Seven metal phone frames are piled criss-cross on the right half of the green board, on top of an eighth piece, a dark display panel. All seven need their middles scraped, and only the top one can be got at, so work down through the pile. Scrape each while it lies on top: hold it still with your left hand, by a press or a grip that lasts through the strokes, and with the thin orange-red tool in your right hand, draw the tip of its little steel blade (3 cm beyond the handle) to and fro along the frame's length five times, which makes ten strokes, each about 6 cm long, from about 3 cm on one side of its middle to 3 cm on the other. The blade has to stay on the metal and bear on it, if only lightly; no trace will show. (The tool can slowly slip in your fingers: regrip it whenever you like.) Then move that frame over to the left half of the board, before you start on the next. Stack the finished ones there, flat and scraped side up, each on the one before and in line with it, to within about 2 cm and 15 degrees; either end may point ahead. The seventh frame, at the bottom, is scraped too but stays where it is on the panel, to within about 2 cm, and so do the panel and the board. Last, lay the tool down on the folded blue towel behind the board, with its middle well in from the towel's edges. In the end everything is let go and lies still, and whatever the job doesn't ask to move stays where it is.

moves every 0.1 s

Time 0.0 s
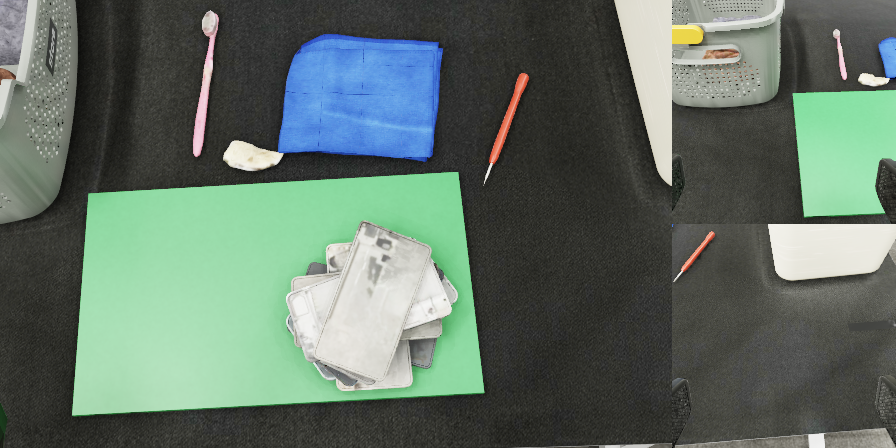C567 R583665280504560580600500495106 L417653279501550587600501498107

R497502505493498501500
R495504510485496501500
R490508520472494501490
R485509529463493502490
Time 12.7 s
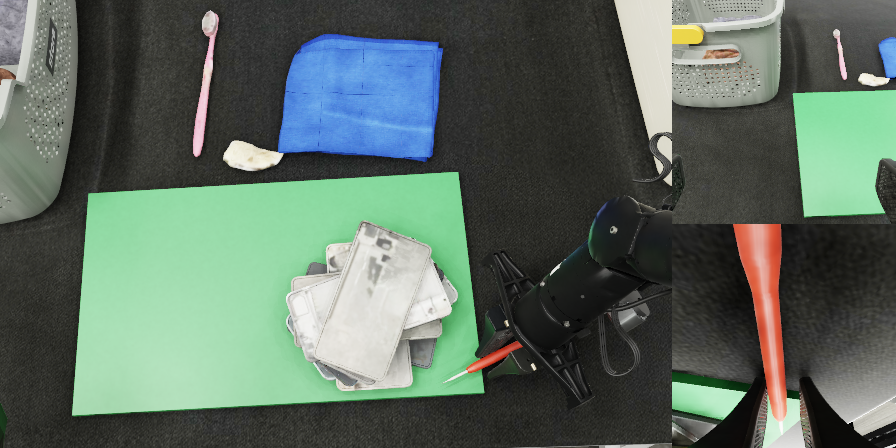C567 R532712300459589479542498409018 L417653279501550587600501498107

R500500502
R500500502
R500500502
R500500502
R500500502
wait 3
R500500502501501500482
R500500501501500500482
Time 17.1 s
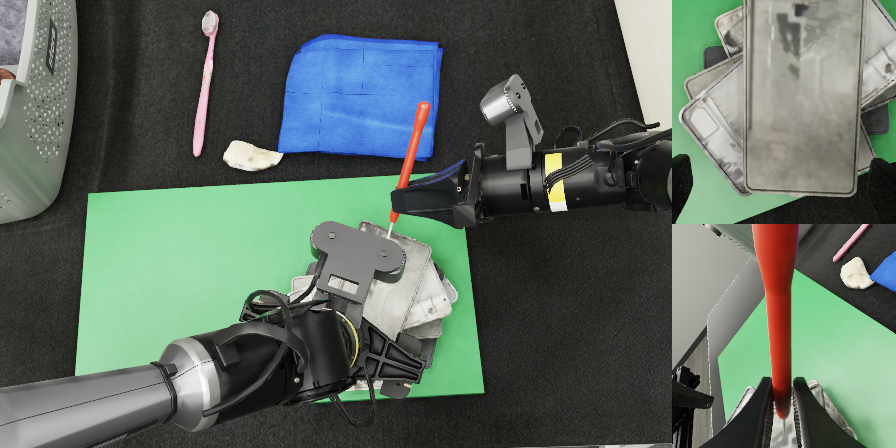C567 R508686336406532506528571565011 L495694303510595531594502465098

R497498502 L506501501
R497496502502498501490 L505500500
R497496502502498501490 L504501500
R497496502502498501490 L504501500
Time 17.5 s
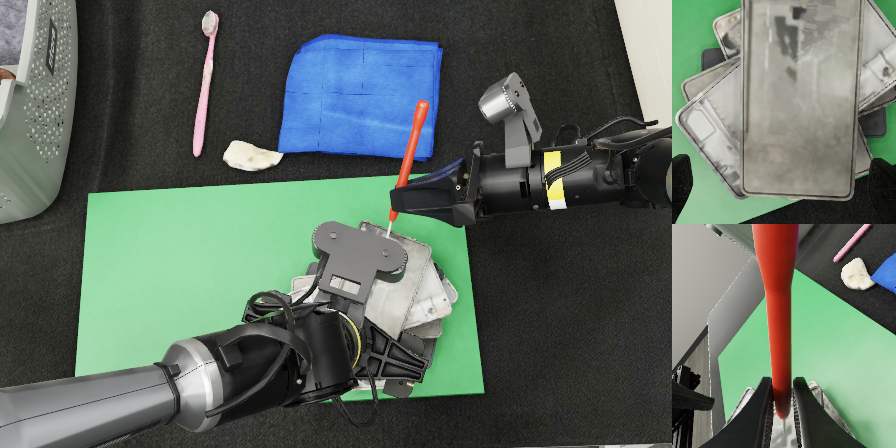C567 R508686336405532505527571565011 L496695303510594531594502465098

R497497501 L503501500
R498499500 L502500500
hold
hold
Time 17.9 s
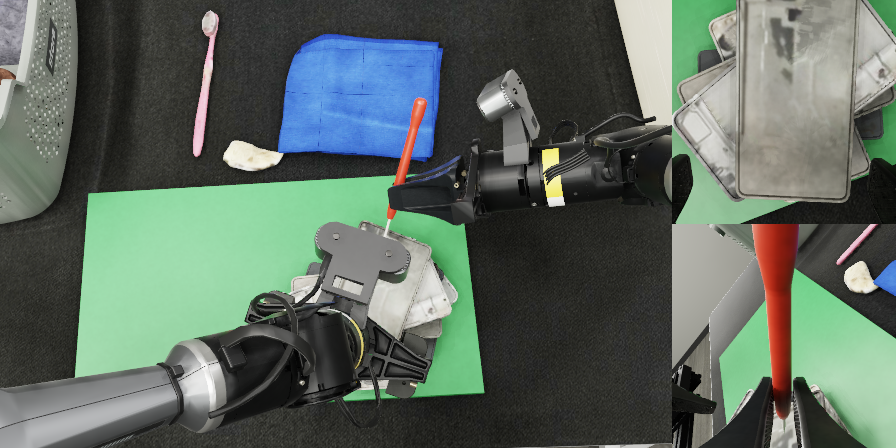C567 R507685336405531505526570566011 L496695303510594531594501465098

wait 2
R501502496 L502506498
R502503493 L504511496
R502504492 L503512496
R502504491 L501512496
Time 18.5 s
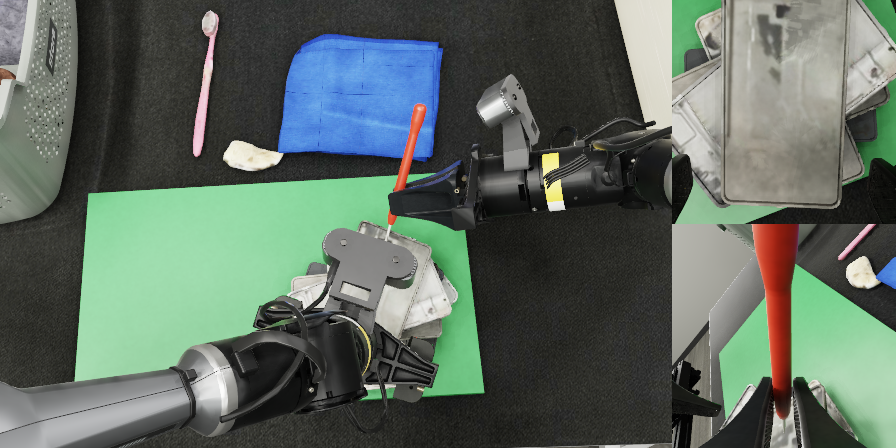C567 R507686335405532504526570567011 L498697302511594532594500465098

R502503492 L498512496499501501500
R502502493 L497513496
R502501494 L497513496
R502500495 L496511497
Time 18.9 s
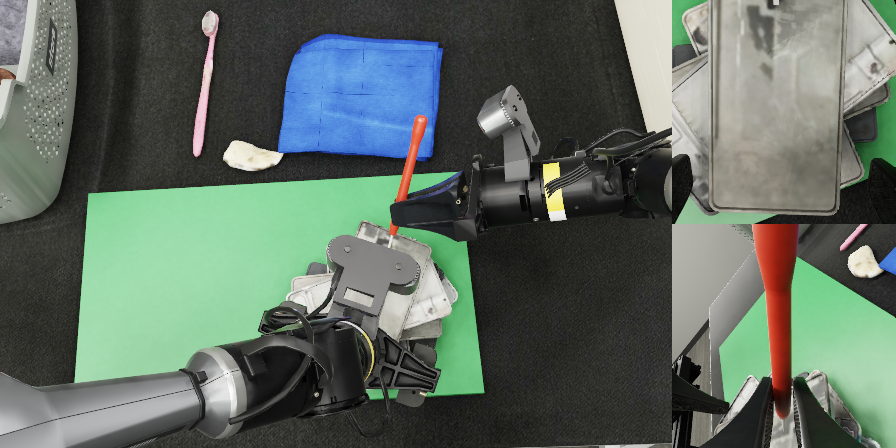C567 R508688333405532503526570567011 L499700302512594531593500464098

R502498497 L496510497
R502497498 L496511497
R501497499 L495510497
R501497499 L495508497
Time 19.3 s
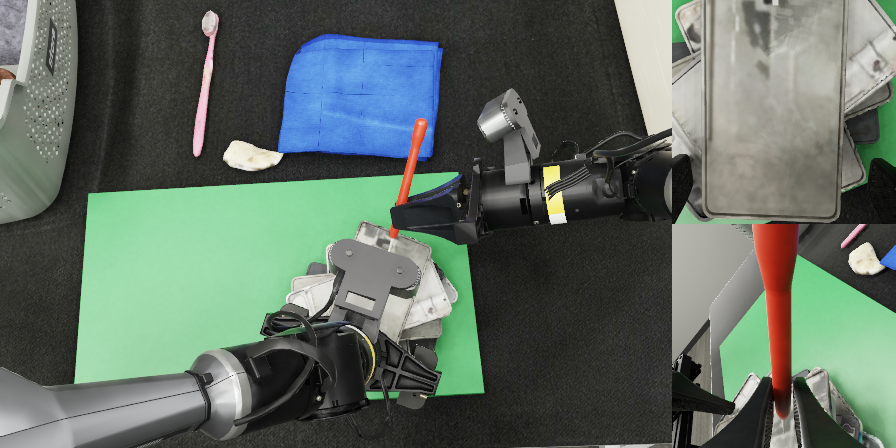C567 R508688332405532503526570567011 L499701302512594532593500464098

R502497500 L495507497
R501497500 L495507497
R501498500 L494507497
L495507497
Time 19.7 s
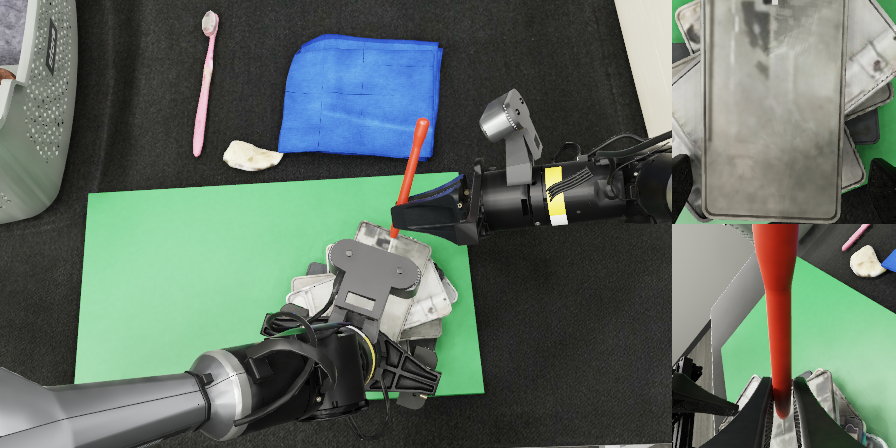C567 R508687332405531504526570567011 L499701302512594532593500464098

L495507497
L495506497
L496505497
L496504498
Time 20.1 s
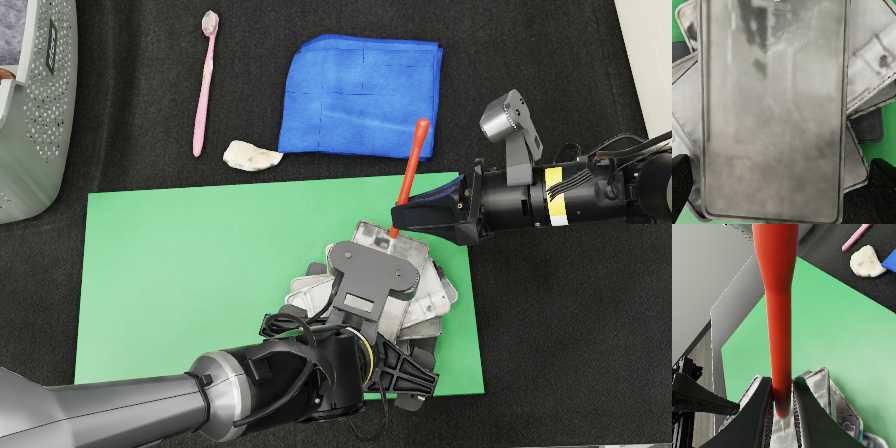C567 R508687332405531504526570567011 L499702302512594532593501464098

L497504498
L497503498
L498502499
L498502499
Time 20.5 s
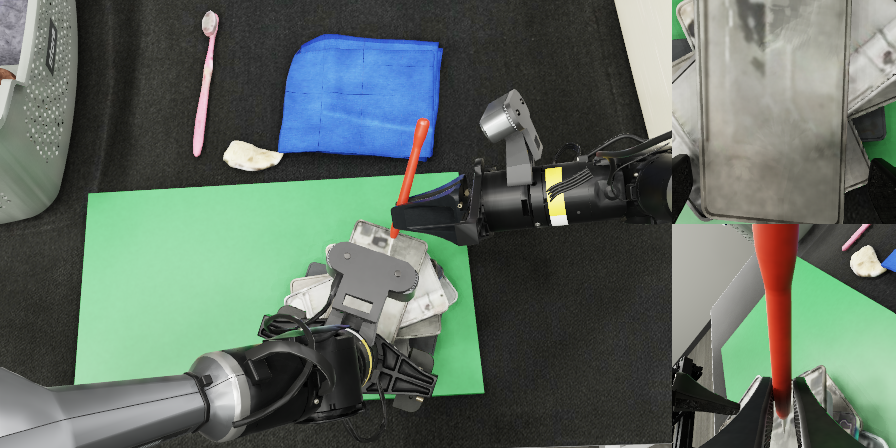C567 R508687332405531504526570567011 L499702302512594532593501463098

L499502499
R500506499 L499502500500500501467
R499512498 L499501500500500501467
R499511498 L501501499500500500480
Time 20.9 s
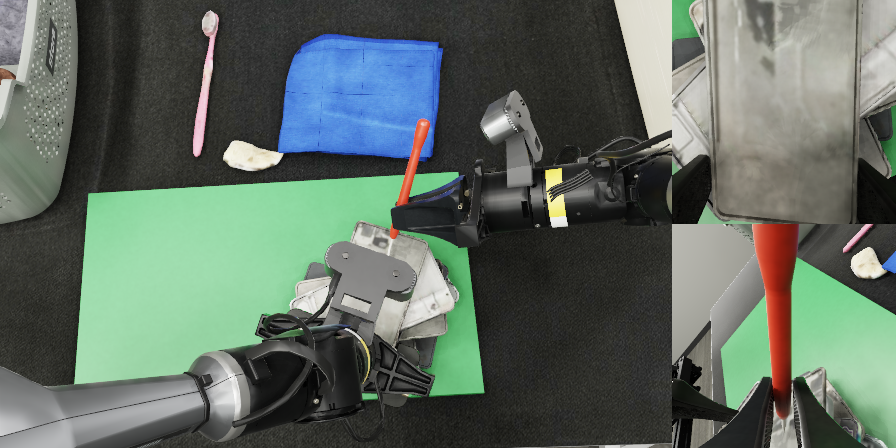C567 R508687332405530505525569568011 L498702302510594532593502464076

R500510499 L502501499499500499490
R501510499 L502501499499500499490
R501509499 L502501499500500499490
R500509499 L501501499
R501510499 L501501499
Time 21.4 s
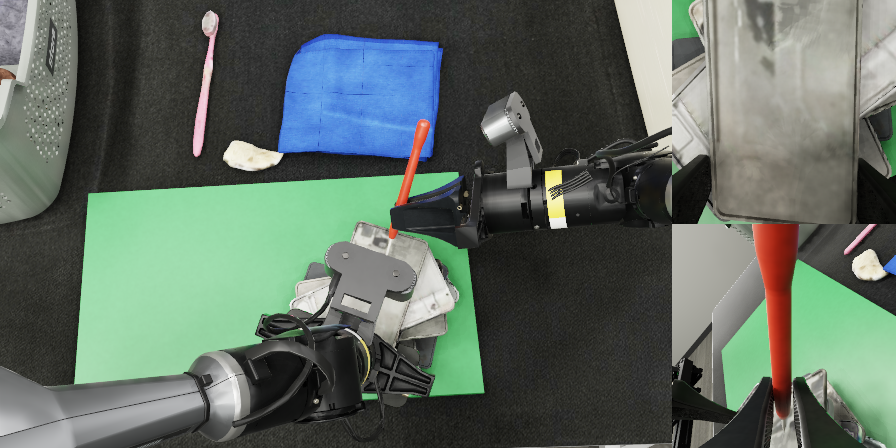C567 R507688332405529505525569568011 L498702302510594532593502464076

R501509499 L502501498
R501508500 L502501499
R501507500 L502501499
R501507500 L502501499
R501506500 L501501499
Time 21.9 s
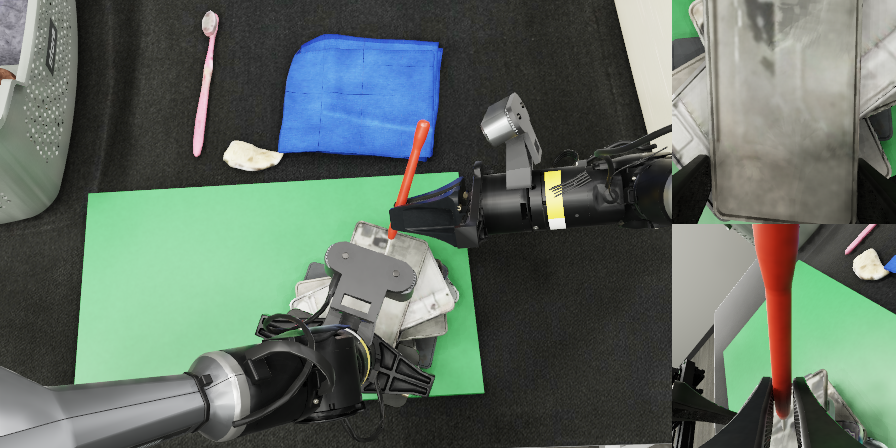C567 R507688332404529505524570567011 L498702302510594532593502464076

R502498502 L502501499499500499520
R503491505 L502501499499500499520
R502492504 L501501499500500500513
R503487510 L498494500
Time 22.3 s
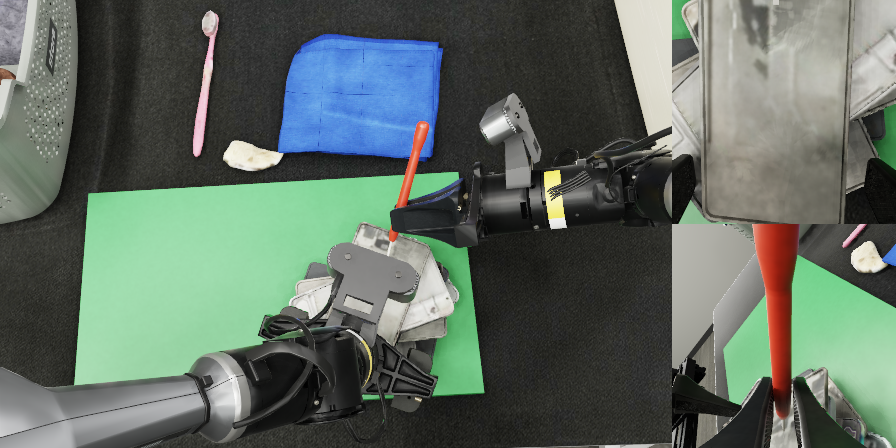C567 R508688332405530504525572565011 L499702302512594532593501463094

R505481515 L498487500
R505482514503501500490 L498485500
R504483511503501501490 L500483500
R501484507503501502490 L503479502
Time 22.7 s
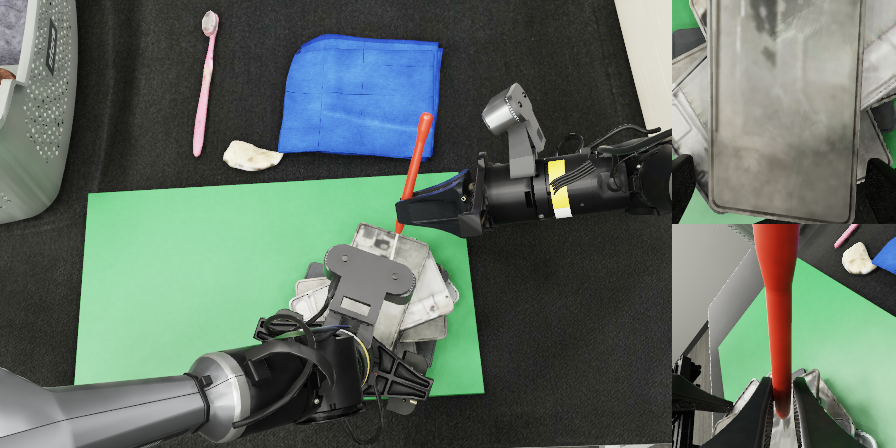C567 R509688334406533503527571565011 L497702301509595530593503464094

R500484506503501502490 L505476503
R499484506503501502490 L506475503502500497500
R499483506503501502490 L507477504502501497500
R499486505502500502490 L507479505502501497500
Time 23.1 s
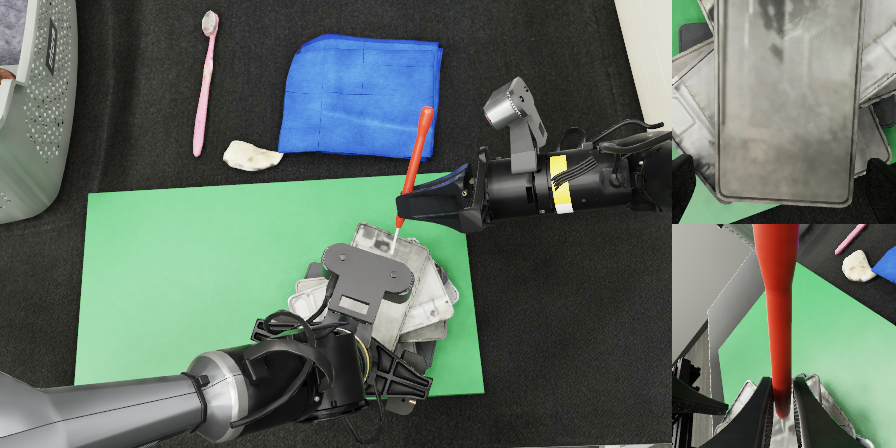C567 R509687335406533504527570566011 L496701300507595529594503465094

R499490503 L507480505503501496500
R500495501 L507480506503501496500
R500497499 L507481506503501496500
R500498498 L507481505503501496500
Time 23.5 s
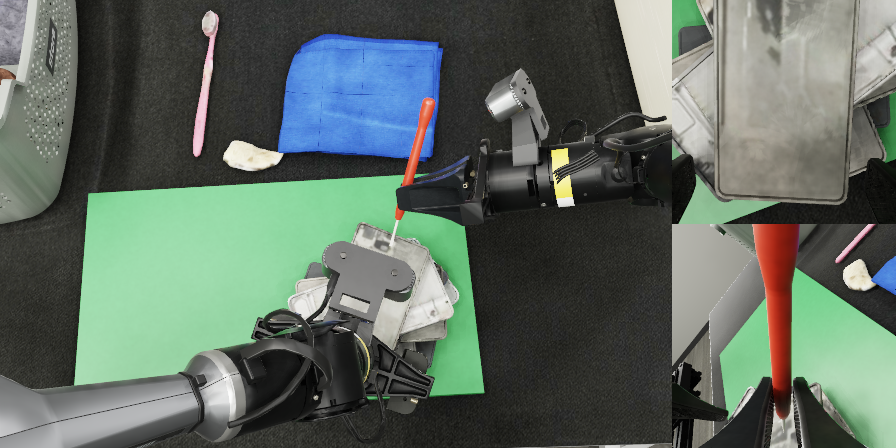C567 R509685336405532505527570566011 L497700300508595529594503465094

R499499498 L506484505502501497500
L504490503
L501495502
hold
